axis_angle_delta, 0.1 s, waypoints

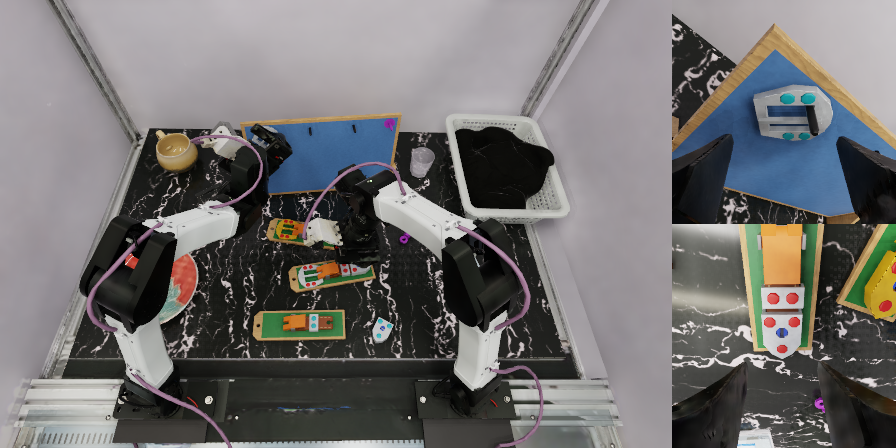R 306 -95 83, -5 25 -97, 98 21 0, 54. L 526 125 205, 98 12 -13, 18 -72 68, 83. Camera -124 -21 889, 54 -2 -84, 0 -100 2

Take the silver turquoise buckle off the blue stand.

right position: 0.0 0.1 -0.1; rotation: -0.21 -0.71 -0.67 0.8
left position: 0.4 0.2 1.0; rotation: -0.48 -0.82 -0.32 1.6; gripper: 8.4
